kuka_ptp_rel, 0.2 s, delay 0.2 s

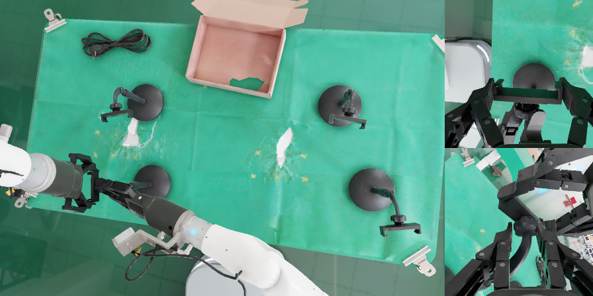R joints 58 -72 -59 76 -65 -24 -53, 408 233 201, 31 92 -23, 59 1 81, 30. L joints -132 76 128 -42 59 89 158, 405 264 195, -15 11 -98, 99 2 -15, 75. Camera 454 -192 969, 6 18 -98, 2 -98 -18

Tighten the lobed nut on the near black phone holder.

R: PTP_REL {A1 6.61, A2 0.08, A3 -4.23, A4 -2.82, A5 3.29, A6 -3.46, A7 11.60}
R: GRIP(11.7)
L: PTP_REL {A1 0.00, A2 0.01, A3 0.03, A4 0.05, A5 -0.03, A6 0.01, A7 0.04}
L: GRIP(56.1)
